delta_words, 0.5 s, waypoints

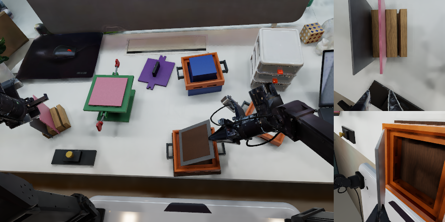R 74 609 238, -80 59 -1, 59 80 1, 2. L -491 564 316, -17 94 29, 86 0 50, 15. Camera 742, -9 87 48, 99 11 0

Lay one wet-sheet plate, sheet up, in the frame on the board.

R left 8 down 24 near 1 ccw 1 tipleft 2 close 2 L right 0 tipaway 0 open 1
